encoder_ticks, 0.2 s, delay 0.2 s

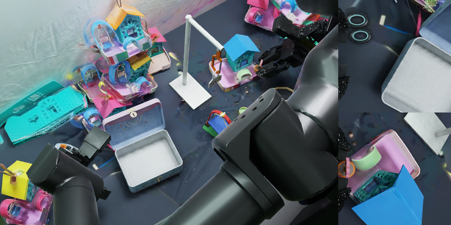R joints 36 -30 0 -132 -6 50 19, 269 -239 63, 47 29 -83, 52 -85 0, 23. L joints -27 77 -57 -102 9 25 -51, 330 405 84, 1 -20 -98, -98 -19 3, 32. Camera -22 469 1084, 33 -33 -89, -70 -71 0
2461,1712,2050,552,1974,2622,2264,23,1742,2922,1399,892,2155,2335,1471,32

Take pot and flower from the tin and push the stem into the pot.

2462,1711,2050,553,1976,2621,2264,12,1717,2869,1387,941,2099,2413,1454,33
